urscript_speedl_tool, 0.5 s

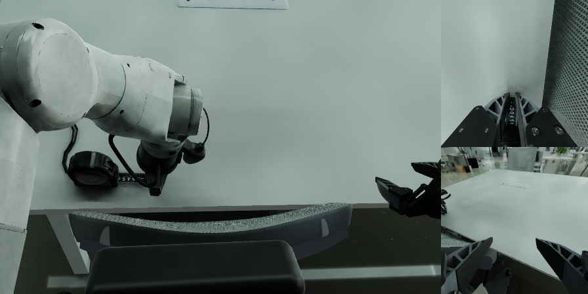R 387 713 382, -37 60 71, 90 2 44, 80. L -69 840 426, -13 99 0, 0 0 -100, 10. Camera 856, 7 85 51, 100 -8 0

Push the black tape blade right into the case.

speedl(in_tool([0.000, 0.000, 0.000, 0.00, 0.00, 0.00]), a=5) # right
rq_move(0) # right
speedl(in_tool([-0.055, 0.000, 0.007, -0.01, -0.02, -0.01]), a=5) # left
rq_move(227) # left
